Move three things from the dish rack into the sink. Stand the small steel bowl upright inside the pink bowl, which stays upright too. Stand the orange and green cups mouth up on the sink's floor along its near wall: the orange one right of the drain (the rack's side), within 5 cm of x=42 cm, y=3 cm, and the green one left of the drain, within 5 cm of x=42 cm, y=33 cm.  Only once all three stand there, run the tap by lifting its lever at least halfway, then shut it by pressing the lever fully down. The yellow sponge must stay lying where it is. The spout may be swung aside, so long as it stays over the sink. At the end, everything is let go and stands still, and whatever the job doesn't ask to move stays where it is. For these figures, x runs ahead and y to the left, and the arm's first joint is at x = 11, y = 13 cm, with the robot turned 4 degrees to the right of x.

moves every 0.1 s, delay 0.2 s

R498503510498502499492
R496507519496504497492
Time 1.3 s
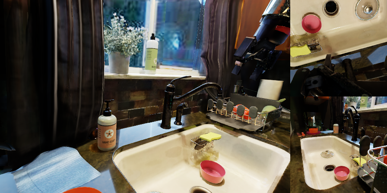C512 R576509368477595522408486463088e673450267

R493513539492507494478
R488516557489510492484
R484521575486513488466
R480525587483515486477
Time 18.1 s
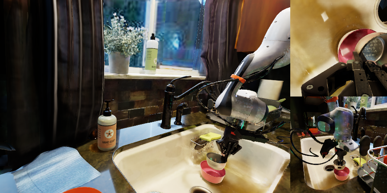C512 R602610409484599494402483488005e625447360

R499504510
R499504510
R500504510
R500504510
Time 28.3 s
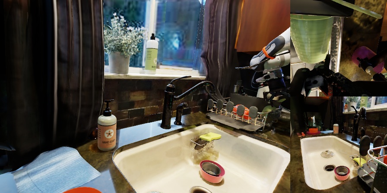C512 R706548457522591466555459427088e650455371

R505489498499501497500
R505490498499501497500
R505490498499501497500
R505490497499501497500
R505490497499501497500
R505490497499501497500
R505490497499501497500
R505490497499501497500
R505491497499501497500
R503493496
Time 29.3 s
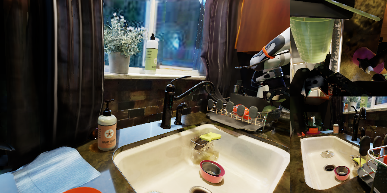C512 R707547458523592467555460427088e650455371

R500495496
R499496496
R498496496
R498496496
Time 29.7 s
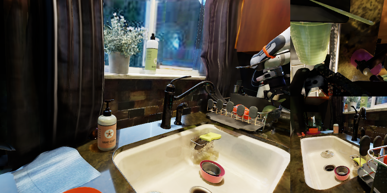C512 R708546458524591467555459427088e650455371

R498497495
R499497495
R499497496
R498497497
R498497497
R498497497
R499497497
R499498497
R499498497
R498498497
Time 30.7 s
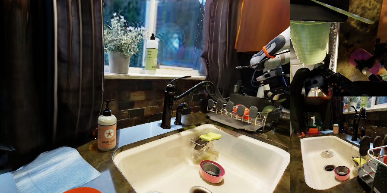C512 R708546458524591466555458427088e650455371

R498498497
R498498498
R499498498
R499498498
R499498497
R501506496
R504514495
R506520494
R507525494
R508526497
R508525498
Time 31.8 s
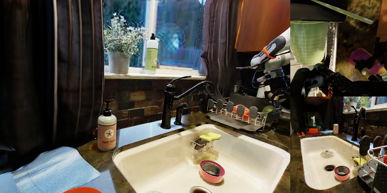C512 R708547457524591465554458428088e651455371

R506519500
R503513501
R502508501
R501506502
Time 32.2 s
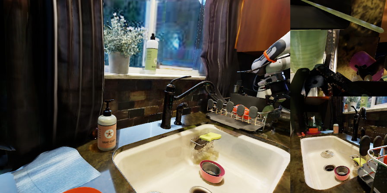C512 R710553455523590464554457428088e651457372

R501505502
R501505501
R501505501
R501505501
R501505501
R501505501
R501505500
R500503500
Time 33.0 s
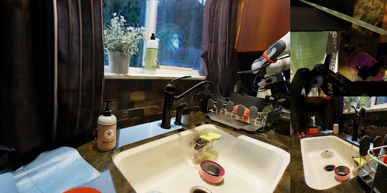C512 R710553456524590465554457427088e651457372

hold
hold
hold
hold
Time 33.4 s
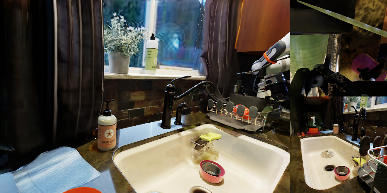C512 R711554456524591465553458427088e651457372

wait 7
R494499502501500501500
R490498506502500501500
R485498509503500502500
R482498511503500503500
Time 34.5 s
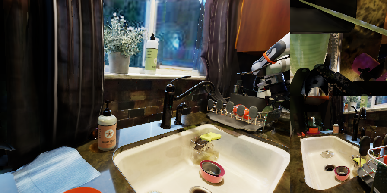C512 R710555456524591466554458427088e651456372

R481498512504500503500
R480499512504501504500
R479498513505501505500
R479497514505501506500
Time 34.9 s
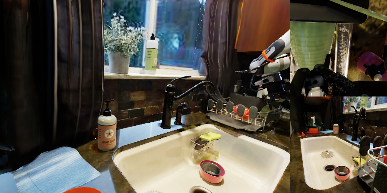C512 R706553459524592469555461426088e651456372

R479494518507502508500
R479492522509502511500
R478496530508505516495
R477500536506507520495
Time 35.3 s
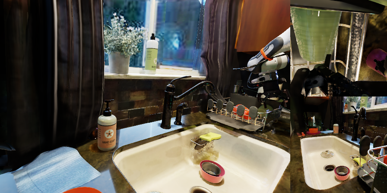C512 R700553464520595474556467424088e650455371

R482504536503507520492
R486508535500505519500
R492511527499502514500
R496511520498499509500
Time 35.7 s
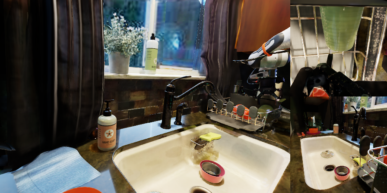C512 R692551471503598481553482417081e653457372

R498508513498498506500
R497505509499497505500
R497502507499497505500
R498501505499498505500
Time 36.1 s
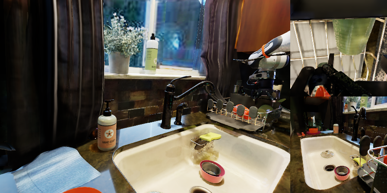C512 R692553475497598481552485416079e656462376

R499502504499498505500
R499503504499498505500
R499503504498497505500
R498503504498497504500
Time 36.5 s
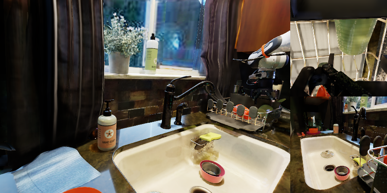C512 R691553476496598481552486416079e656463377

R498503504498497504500
R499504504499497504500
R499504504499497504500
R499504504499497504500
R499504504499497504500
R503512504499497503500
R507520505499497502500
R510525506
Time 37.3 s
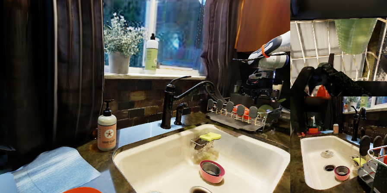C512 R691553476496598481552486416079e656463377

R511527508
R511526510
R510524510
R509522511
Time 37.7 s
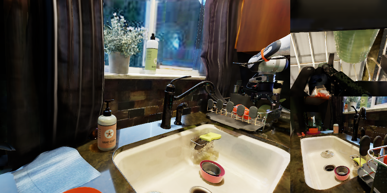C512 R693559475495598478553484417079e657466378

R509520511
R506514510
R504509510
R502504510
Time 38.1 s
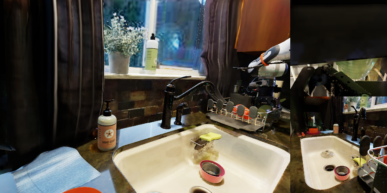C512 R695565475496597478553484417079e658468380

R502501510
R502501510
R502501509
R501502509
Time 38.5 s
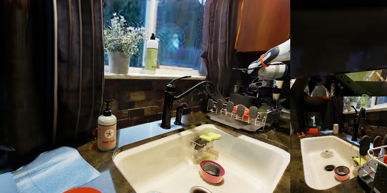C512 R696566475496598478553484417079e658469380

R501502508
R501503508
R501503508
R501503508
R502503508
R502503508
R502502507
R501502507
R501501506
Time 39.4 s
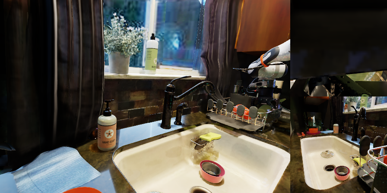C512 R696567476496598479554484417079e658470381

R500501506
R501501506
R501502506
R501502506
R501502505
R500502505
R500501505
R500501505
R501501505
R501501505
R501501505
R501501505
R501501505
R501501505
R501501503
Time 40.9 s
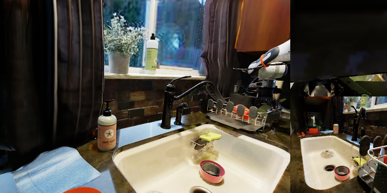C512 R696567477495598479554485417079e659470381

R500501502
R499501501500500500460
R499500500500500500460
R499500500500500500460
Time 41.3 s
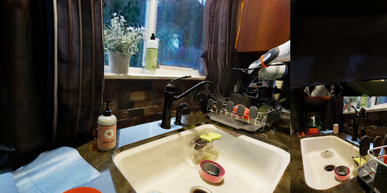C512 R696567477495598480554486417078e659471381

R499500500500500500460
R499500500500500500460
R499500500500500500460
R499500500500500500460
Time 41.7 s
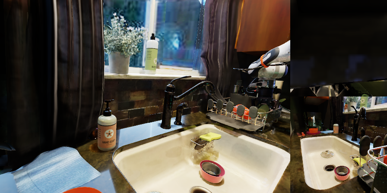C512 R696567478495598480554486417064e659471381

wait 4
R496492498
R492485496
R488473493
R484462490
R482449483
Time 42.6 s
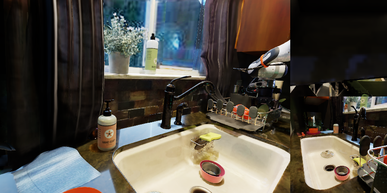C512 R696566478495598481555486417064e659470381

R481440476
R484439471497502500490
R488441468497502499490
R492453469497503499490
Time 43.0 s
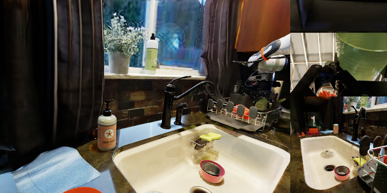C512 R692554478494598482556489418064e657465378

R495464471496503498490
R497479475496503498490
R499490479496503497490
R500496482496502497490
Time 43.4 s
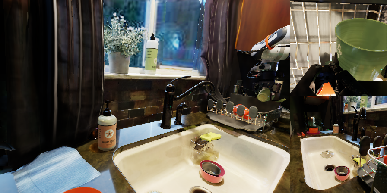C512 R689540475493598483556490418064e656458373

R500498483496502497490
R501497485496502497490
R501496486497502497490
R501495486497502497490
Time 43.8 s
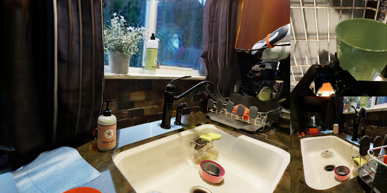C512 R689539473492598482556490418064e656457372

R501495486497502497490
R501495486497502497490
R501495486497502497490
R501495486497502497490
R500495487497502497490
R499496490498502498490
R499497494
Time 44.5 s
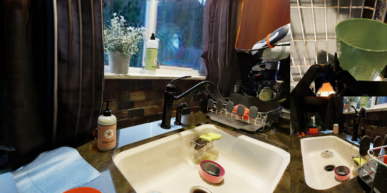C512 R689539472493598481555488418064e655457372

R500499496
R501500497
R502500498
R502500499
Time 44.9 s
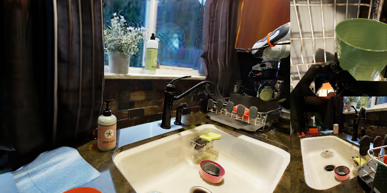C512 R689538470494598480554487417064e655455370

hold
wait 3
R494497491498506499490
R487495483497511498490
R473490468494521498490
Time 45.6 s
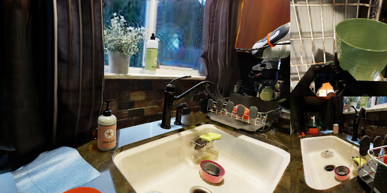C512 R689538470494598480554486417064e655455370

R463486456491529497490
R452481443489537495490
R445479435488542495490
R441479430487545493490
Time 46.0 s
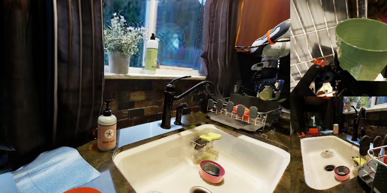C512 R682536462492596475534478408064e652450366

R439479427486546493490
R437483427486546492490
R436487429486546492490
R434494431486545491490
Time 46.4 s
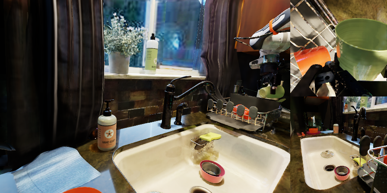C512 R665530442488593464489463408064e647441353

R433499433485543491490
R431506435485541490490
R430510438485539490490
R429516441486537489490
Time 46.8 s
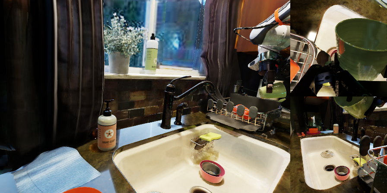C512 R647528422482588456446454430064e644434339

R430520445487535489490
R430524448488534488490
R431526450488533488490
R431526451487533487490
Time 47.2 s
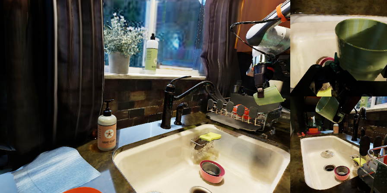C512 R626532402477582448420453462064e643431328

R431526453487532487490
R431525454487532486490
R431524454486531486490
R431525455485531485490
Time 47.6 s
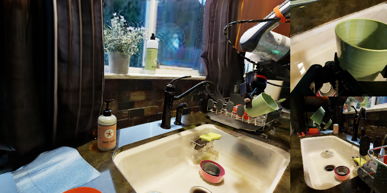C512 R606541384472577442407463495064e641430321

R432526456485530485490
R433532458485527487490
R435538460485525488490
R439548465485521491490
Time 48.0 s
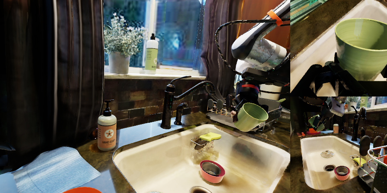C512 R586549367468572438405481526064e639430319

R442557469484519494490
R447567475484514498490
R451575480485511501490
R455583485486507504490
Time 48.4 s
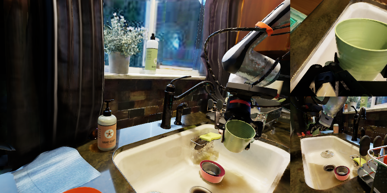C512 R569561352463566434411496545064e633431325

R456587488487505507490
R459592493488504509490
R462597497488503510490
R472599503489503510490
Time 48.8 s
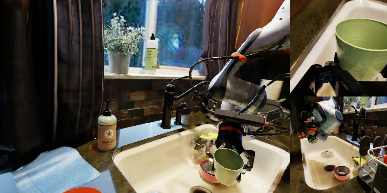C512 R560582342459556428414502550064e621440345

R482600508489504510490
R487590512492504509490
R491579515494505508490
R490563516497505506490
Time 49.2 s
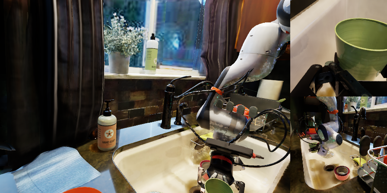C512 R556606338457545422413503550064e610461368

R490549515499504505490
R490539514501503504490
R491534513501502503490
R493526512502502503490
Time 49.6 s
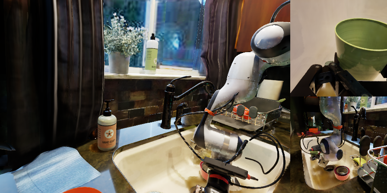C512 R556623339453539421414502551064e607480379

R494520511502502502490
R496516510502502502490
R497513510502502502490
R497512510502502502490
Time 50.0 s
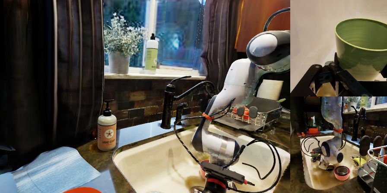C512 R555627339453538421414502552064e607485380

R497512510502502502490
R497512509502502502490
R498512509502502502490
R498512509
R498512509
R498512509
R498512509
R498511508
R497508505
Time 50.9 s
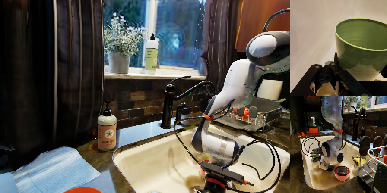C512 R554628340452539421414500552064e607485381

R497505503
R497501501
R498500501
R498500501
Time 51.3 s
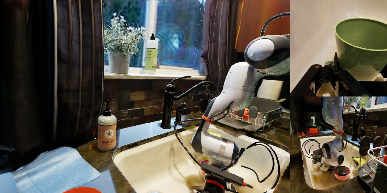C512 R554630342451539422415499553064e607488382

R498500501
R498500501
R498500501
hold
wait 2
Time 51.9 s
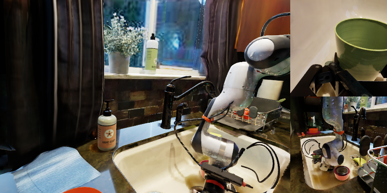C512 R554630342451539422415499553064e607488382

hold
R499500499500500500525
R499500499500500500525
R500500499500500500525
R500500499500499500519
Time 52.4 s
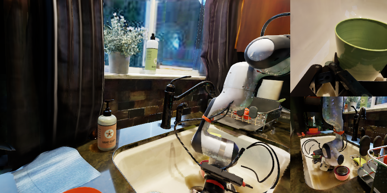C512 R554630342450539422416499553067e607488382

R500499499500499500509
hold
R500499498
R500499497
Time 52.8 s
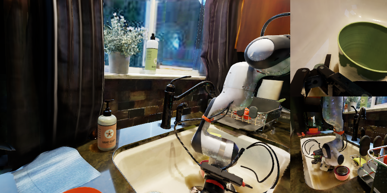C512 R554630342450539423416499554088e607488382

R500499497
R500499497
R501499498
R501499499
R507496507
R512493515
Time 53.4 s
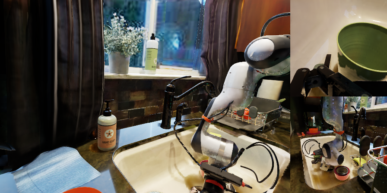C512 R553630342450539422415499553088e607487382

R517477523
R520460529
R518432528498500499500
R517411524497500497500
R521398519497501492500
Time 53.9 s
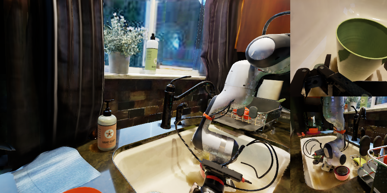C512 R556628348450540423416497553088e609484381

R526393517497502487500
R534393516497504480500
R539395517496506476500
R542398517496508472500
